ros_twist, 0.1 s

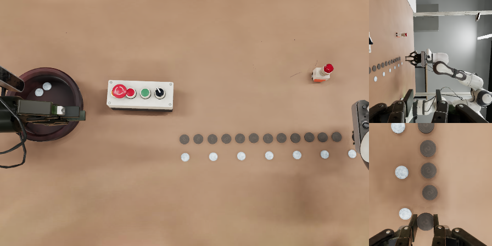R 395 -608 46, 1 1 -100, 100 2 1, 28. L 400 97 260, 3 -100 0, -1 0 100, 38. Camera 267 -113 892, 18 -2 -98, 2 -100 2

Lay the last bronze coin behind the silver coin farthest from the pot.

right_twist: {linear: {x: 0.001, y: 0.001, z: -0.003}, angular: {x: 0.00, y: 0.00, z: 0.00}}
right_gripper: {position: 0.000}
left_twist: {linear: {x: 0.000, y: 0.000, z: 0.000}, angular: {x: 0.00, y: 0.00, z: 0.00}}
left_gripper: {position: 0.038}
